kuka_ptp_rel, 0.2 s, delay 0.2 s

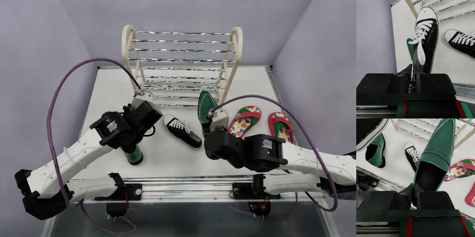R joints 77 64 69 -56 37 40, 142 -67 246, 70 35 -62, 41 -91 -5, 8. L joints -52 65 75 -74 -47 -25, 215 222 263, 75 23 -62, -7 -91 -41, 6. Camera -115 41 855, 50 0 -86, -1 -100 0

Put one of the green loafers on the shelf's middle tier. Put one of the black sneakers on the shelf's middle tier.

R: PTP_REL {A1 -0.09, A2 -0.19, A3 -0.30, A4 0.41, A5 0.09, A6 -0.19}
R: GRIP(0.0)
L: PTP_REL {A1 0.04, A2 -0.09, A3 -0.06, A4 0.15, A5 0.08, A6 -0.10}
L: GRIP(0.0)
